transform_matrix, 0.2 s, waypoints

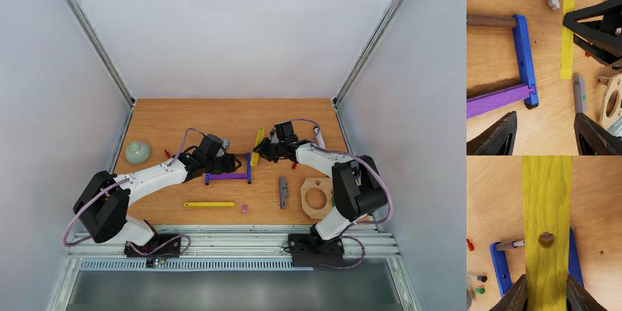R 364 -102 92, 39 56 -73, -21 -72 -66, 26. L 275 -2 134, 33 -64 -70, -16 -76 63, 46. Camera -107 4 858, 51 0 -86, 0 -100 0
right matrix: 0.898 -0.210 0.386 0.364 -0.409 -0.720 0.561 -0.102 0.160 -0.661 -0.733 0.092; gripper: 0.026
left matrix: 0.932 -0.155 0.327 0.275 0.097 -0.763 -0.639 -0.002 0.349 0.627 -0.696 0.134; gripper: 0.046

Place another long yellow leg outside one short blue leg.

right matrix: 0.908 -0.142 0.395 0.365 -0.386 -0.649 0.655 -0.074 0.163 -0.747 -0.644 0.104; gripper: 0.000
left matrix: 0.916 -0.145 0.374 0.287 0.136 -0.765 -0.629 -0.005 0.378 0.627 -0.681 0.142
